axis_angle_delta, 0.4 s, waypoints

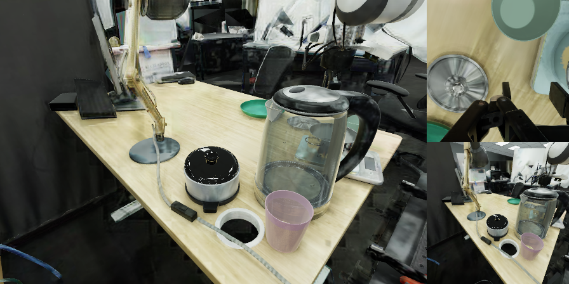R 446 -126 111, 0 0 -100, -48 88 0, 50. Camera 204 530 349, 65 -58 -49, -67 -74 -2

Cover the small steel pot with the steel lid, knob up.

position: 9.0 -7.9 -3.0; rotation: 0.03 0.09 -1.00 3.4; gripper: 5.0
